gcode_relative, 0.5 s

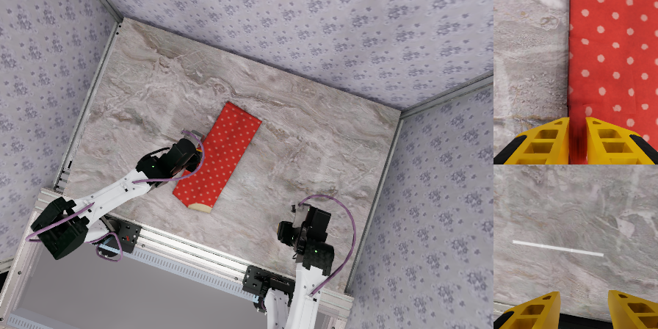R 218 -286 124, 1 13 -99, 13 -98 -12, 39. L 360 103 53, 45 -19 -87, -15 -98 14, 12. Camera 326 -96 996, 5 2 -100, 33 -94 0

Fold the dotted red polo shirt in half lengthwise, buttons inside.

T1 G91 G1 X0.0 Y0.0 Z0.0 A0.0 B0.0 C0.0 S40.2
T2 G91 G1 X0.2 Y0.9 Z-6.7 A0.1 B0.0 C0.0 S0.0
